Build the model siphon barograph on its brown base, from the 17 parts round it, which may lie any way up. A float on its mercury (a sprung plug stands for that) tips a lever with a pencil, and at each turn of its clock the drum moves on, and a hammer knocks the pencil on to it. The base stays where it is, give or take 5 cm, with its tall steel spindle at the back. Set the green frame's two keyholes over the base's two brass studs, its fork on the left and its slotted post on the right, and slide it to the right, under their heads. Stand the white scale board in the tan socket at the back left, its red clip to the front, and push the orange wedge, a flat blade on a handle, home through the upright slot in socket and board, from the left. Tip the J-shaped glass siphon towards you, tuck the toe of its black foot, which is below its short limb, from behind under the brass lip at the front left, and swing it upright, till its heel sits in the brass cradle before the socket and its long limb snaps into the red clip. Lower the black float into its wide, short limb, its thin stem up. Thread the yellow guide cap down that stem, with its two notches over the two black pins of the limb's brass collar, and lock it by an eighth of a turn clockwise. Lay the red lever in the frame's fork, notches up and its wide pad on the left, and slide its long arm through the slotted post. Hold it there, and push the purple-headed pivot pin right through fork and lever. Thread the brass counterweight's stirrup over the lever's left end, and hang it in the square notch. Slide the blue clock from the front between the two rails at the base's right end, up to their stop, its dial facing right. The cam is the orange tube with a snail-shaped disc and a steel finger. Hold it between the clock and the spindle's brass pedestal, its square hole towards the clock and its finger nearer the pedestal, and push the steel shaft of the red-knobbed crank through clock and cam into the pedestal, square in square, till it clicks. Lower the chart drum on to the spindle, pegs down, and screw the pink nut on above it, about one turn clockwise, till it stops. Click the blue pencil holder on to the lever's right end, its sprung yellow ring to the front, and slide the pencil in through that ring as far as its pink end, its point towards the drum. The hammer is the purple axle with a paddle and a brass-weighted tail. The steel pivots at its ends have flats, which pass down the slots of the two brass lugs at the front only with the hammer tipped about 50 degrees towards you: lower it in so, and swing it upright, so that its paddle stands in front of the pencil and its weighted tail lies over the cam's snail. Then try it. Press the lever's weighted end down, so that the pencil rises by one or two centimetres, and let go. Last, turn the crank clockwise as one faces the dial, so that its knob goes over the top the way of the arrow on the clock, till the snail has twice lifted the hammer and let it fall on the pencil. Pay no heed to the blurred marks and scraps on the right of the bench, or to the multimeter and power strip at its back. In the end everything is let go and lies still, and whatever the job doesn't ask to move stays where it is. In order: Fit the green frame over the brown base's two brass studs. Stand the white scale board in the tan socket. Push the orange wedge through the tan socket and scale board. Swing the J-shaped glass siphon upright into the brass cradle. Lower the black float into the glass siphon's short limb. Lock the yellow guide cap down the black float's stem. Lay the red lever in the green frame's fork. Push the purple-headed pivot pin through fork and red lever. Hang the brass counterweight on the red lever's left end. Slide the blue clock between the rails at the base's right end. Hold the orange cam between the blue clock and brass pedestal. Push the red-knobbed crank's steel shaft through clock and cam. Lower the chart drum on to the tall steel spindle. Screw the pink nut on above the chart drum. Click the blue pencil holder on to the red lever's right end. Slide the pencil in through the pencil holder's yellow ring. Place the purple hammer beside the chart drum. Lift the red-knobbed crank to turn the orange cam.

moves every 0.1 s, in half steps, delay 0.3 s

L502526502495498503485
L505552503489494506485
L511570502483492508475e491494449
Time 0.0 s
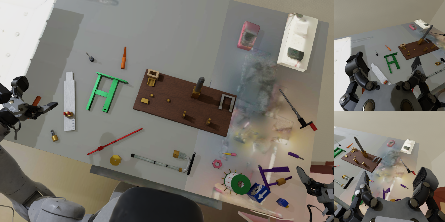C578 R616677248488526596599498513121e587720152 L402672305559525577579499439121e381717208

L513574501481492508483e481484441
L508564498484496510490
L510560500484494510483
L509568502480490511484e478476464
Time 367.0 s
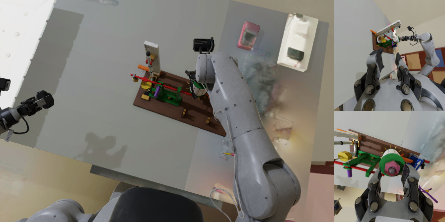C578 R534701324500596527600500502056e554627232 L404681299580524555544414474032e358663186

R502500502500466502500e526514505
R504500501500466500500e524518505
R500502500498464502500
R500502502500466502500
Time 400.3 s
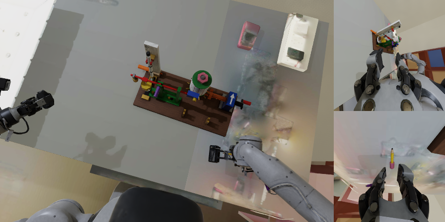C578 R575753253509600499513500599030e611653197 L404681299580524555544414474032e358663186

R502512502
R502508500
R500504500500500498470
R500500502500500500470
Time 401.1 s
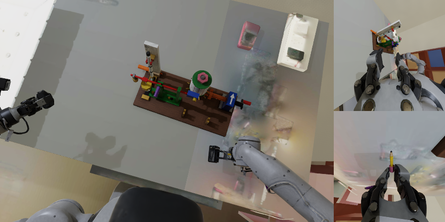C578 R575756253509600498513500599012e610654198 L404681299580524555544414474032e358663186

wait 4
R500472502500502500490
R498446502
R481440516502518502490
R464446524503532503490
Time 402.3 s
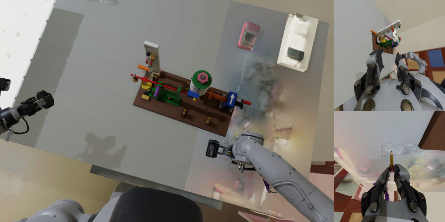C578 R570745254505600496530502595012e609649199 L404681299580524555544414474032e358663186

R461470527499536504490
R461472527499536504490
R463474527501534504490
R462474525501534504490
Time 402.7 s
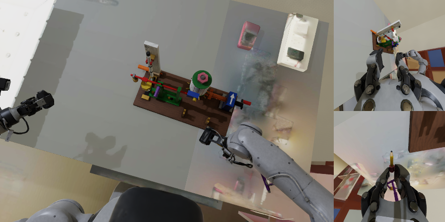C578 R562739260500600495554504584012e605645204 L404681299580524555544414474032e358663186

R462476523499534504490
R460476523499536504490
R462476523499536506490
R462476523499534506490
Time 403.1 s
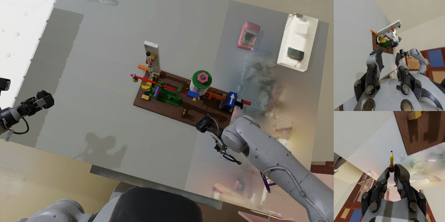C578 R554733264495600495574507566012e602643209 L404681299580524555544414474032e358663186

R462476523499536506490
R460476523501536506490
R460476525501534504490
R458476523499534504490
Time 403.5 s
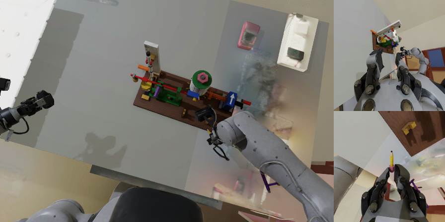C578 R547729268490599496589511544012e599642212 L404681299580524555544414474032e358663186

R458476525499536506490
R458476525499536506490
R458476525499534506490
R457476526499534506490
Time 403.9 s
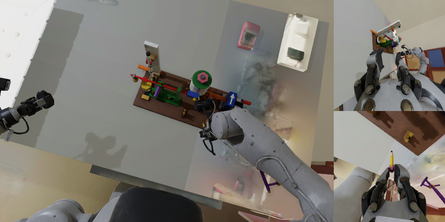C578 R539724273485599499597515518012e596641215 L404681299580524555544414474032e358663186

R455474528499536506490
R451472529499536506490
R455474528501530506490
R461478527501524504490e473486518
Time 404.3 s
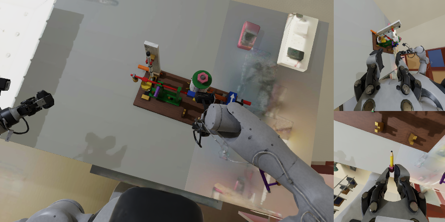C578 R531719278481598502598519491012e594642219 L404681299580524555544414474032e358663186

R468482521499520504490e466462512
R485488516500512500490
R498492519502506498490
R502496520
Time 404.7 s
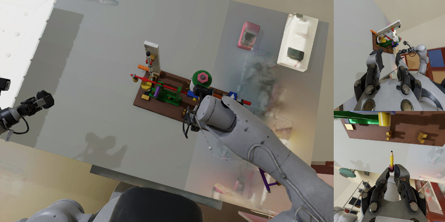C578 R522715283478597506593523470012e590642222 L404681299580524555544414474032e358663186

R502498518500504500490e478472503
R501498516e475466499
R506496517
R503496514
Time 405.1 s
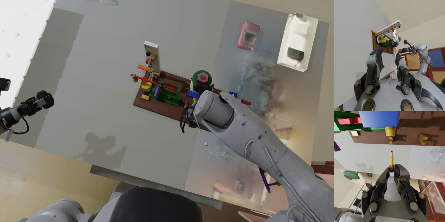C578 R521714287478597507591523466012e586638224 L404681299580524555544414474032e358663186

R500498510500502500490
R501498512e475470499
R502498508e471464496
R508496507
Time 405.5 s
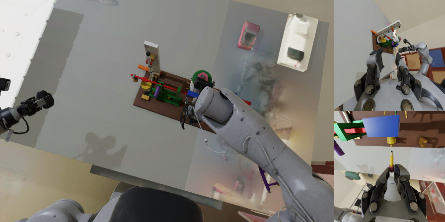C578 R522713289478597508591523465012e583634224 L404681299580524555544414474032e358663186

R503498503
hold
hold
R500498502499500504490
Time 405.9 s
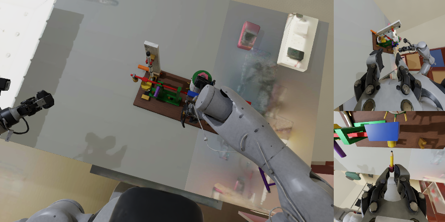C578 R522713290478597508591523464012e580630224 L404681299580524555544414474032e358663186

R502498502497498507490
R508500508
R510500516e480484502
R507500515e476480501
R508498510
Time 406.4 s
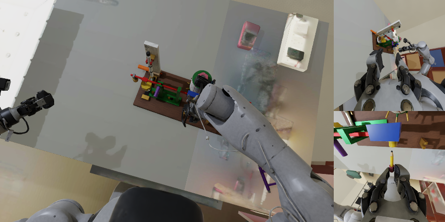C578 R522713291476597507590525465012e580630224 L404681299580524555544414474032e358663186

R504498509
R502500510
R504502509
R504502509e482490502
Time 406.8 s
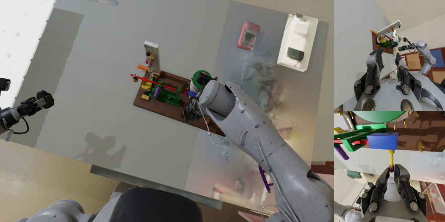C578 R523713293475597507590525465012e577628224 L404681299580524555544414474032e358663186

R502500510e480488502
R503498505
hold
hold
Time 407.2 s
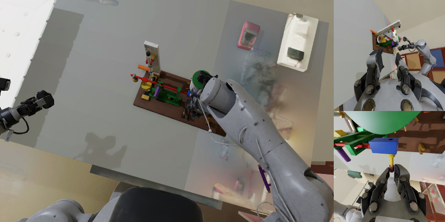C578 R524713295475597507590526465012e575628225 L404681299580524555544414474032e358663186

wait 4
R502500508
R505500513
R506502517
R506502517
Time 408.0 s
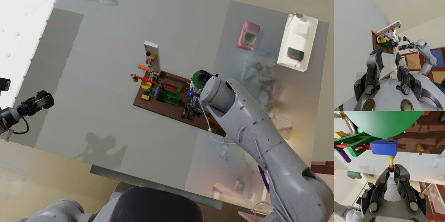C578 R524713296475597507590525465012e574627225 L404681299580524555544414474032e358663186

R505502511
R504502509
R504502509
R505502511
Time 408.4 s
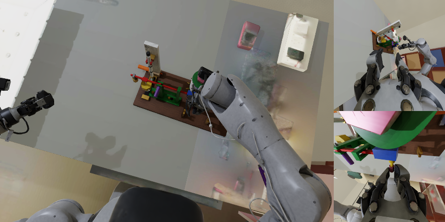C578 R525713299475597507590525465012e572628226 L404681299580524555544414474032e358663186

R504502507
R503502505
R504502507
R504502507e488496503
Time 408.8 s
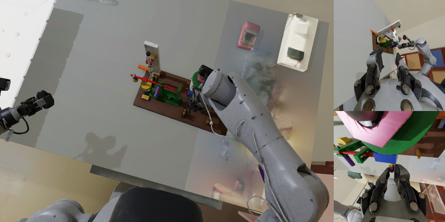C578 R526713300475597507590525465012e572629227 L404681299580524555544414474032e358663186

R504502507e488496503
R504500507
R504498507
R503498505
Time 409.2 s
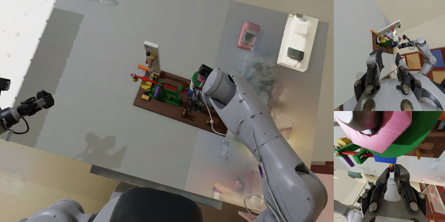C578 R526713301475597506590526465012e571629228 L404681299580524555544414474032e358663186

R503500505
R503500505
R503498505
R503500505
R503500505
R503500505
R503500505
R503498505
R503498505
R503500505
R500498502
R500498498
R499498494
R499498496
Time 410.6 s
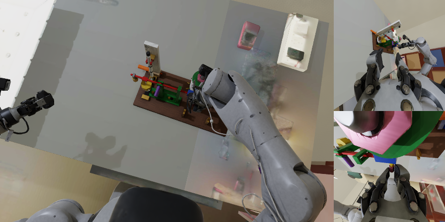C578 R526713301475597506590525465012e570628228 L404681299580524555544414474032e358663186

hold
hold
hold
R500498502
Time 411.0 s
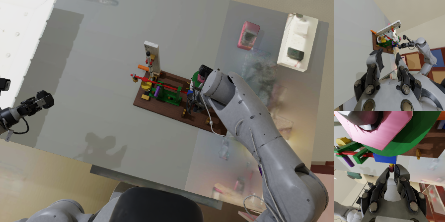C578 R526713301476597507590525465012e570628227 L404681299580524555544414474032e358663186

R503498505
R504498507
R504500507
R504500509
R505500511
R505500511
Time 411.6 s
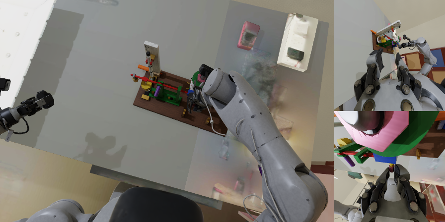C578 R526713301475597506590526465012e570628228 L404681299580524555544414474032e358663186

R505500511
R504500509
R504500509
R504500509
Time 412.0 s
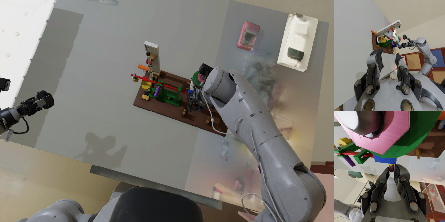C578 R526713301475597505590525464012e570628228 L404681299580524555544414474032e358663186

R504500509
R504500509
R504500509
R504500509
R504500509
R504500509
R504500509
R504500509
R503500505
R502500502
R500498498
R499498496
R499498496
hold
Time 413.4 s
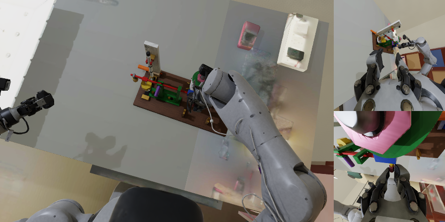C578 R526713301475597506590525465012e570628228 L404681299580524555544414474032e358663186

hold
hold
hold
R500498502
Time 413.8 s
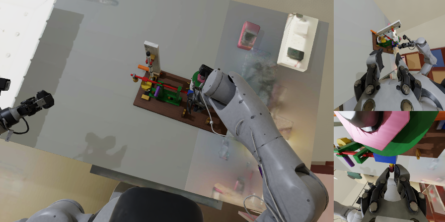C578 R526713301476597507590525465012e570628227 L404681299580524555544414474032e358663186

R503498505
R504498507
R504500509
R505500511
R507500513
R507500513
R506502511
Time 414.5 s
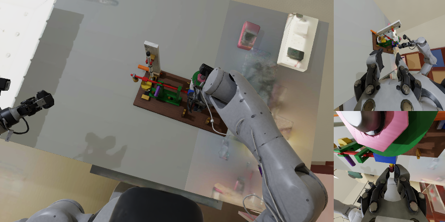C578 R526712301475597506590526465012e570628228 L404681299580524555544414474032e358663186

R506502511
R506500511
R506500511
R506502511
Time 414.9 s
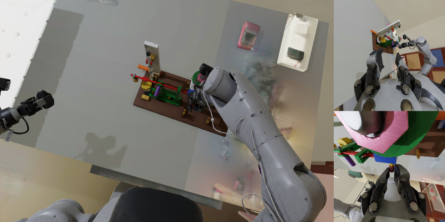C578 R526712301474597505590526464012e570628228 L404681299580524555544414474032e358663186

R506502511
R506500511
R506500511
R506502511
R506502511
R506500511
R506500511
R504500507
R503500503
R502500500
R501498496
R499498496
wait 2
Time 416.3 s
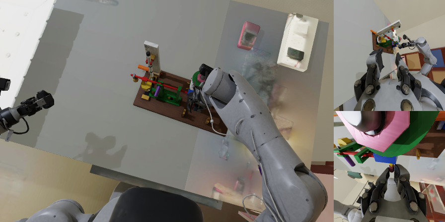C578 R526712301475597506590525465012e570628227 L404681299580524555544414474032e358663186

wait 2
R502498502
R503498505
R504498507
R504500507
R504502509
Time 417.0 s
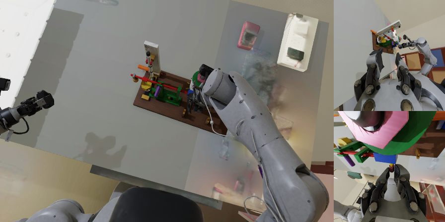C578 R526712301475597507590525465012e570627227 L404681299580524555544414474032e358663186

R506500511
R507500513
R507500515
R507500515
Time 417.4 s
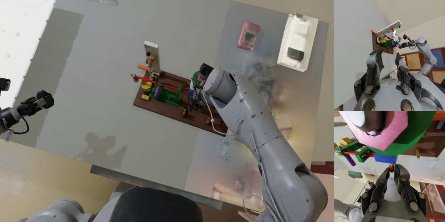C578 R526712301475597505590526465012e570628227 L404681299580524555544414474032e358663186

R507500513
R507500513
R507500513
R507500513
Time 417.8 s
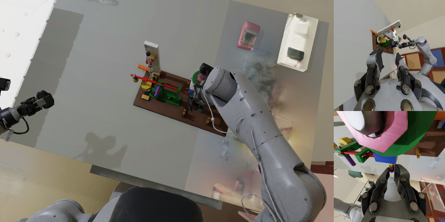C578 R526712301474597504590525464012e570628228 L404681299580524555544414474032e358663186

R507500513
R507500513
R507500513
R507500513
R507500513
R507500513
R507500513
R507500513
R506500509
R503500505
R503498503
R502498502
R502498498
R499498496
